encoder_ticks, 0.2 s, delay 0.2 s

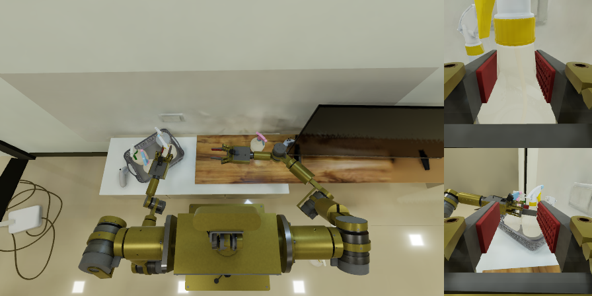R joints -69 86 -135 70 111 -45 83, 457 70 240, 8 100 -4, 100 -8 -1, 41. L joints -65 -100 94 -95 46 -12 -30, 541 359 137, 97 -17 -17, -18 -98 -4, 35. Camera -9 2 1410, 39 2 -92, 0 -100 -2
1264,3027,507,2847,3314,1538,2989,41,1311,909,3119,965,2574,1913,1703,35

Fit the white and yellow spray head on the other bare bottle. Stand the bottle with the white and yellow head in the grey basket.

1264,3027,507,2847,3314,1538,2989,43,1293,891,3090,1018,2563,1871,1730,0
